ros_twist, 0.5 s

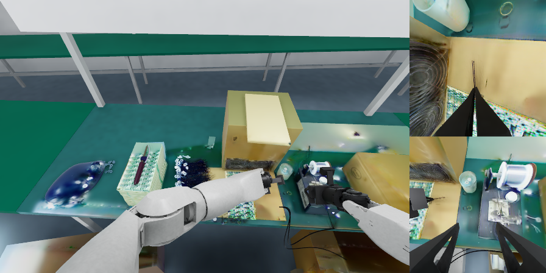R 527 -403 151, 62 2 -79, 3 -100 0, 71. L 612 -211 41, 39 -23 -89, -92 -14 -37, 2. Base. Camera 157 59 871, 69 0 -73, 1 -100 0

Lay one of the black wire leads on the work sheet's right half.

right_twist: {linear: {x: 0.000, y: 0.000, z: 0.000}, angular: {x: 0.00, y: 0.00, z: 0.00}}
right_gripper: {position: 0.072}
left_twist: {linear: {x: 0.013, y: 0.004, z: -0.026}, angular: {x: 0.01, y: -0.01, z: 0.01}}
left_gripper: {position: 0.015}
cmd_vel: {linear: {x: 0.000, y: 0.000}, angular: {z: 0.000}}
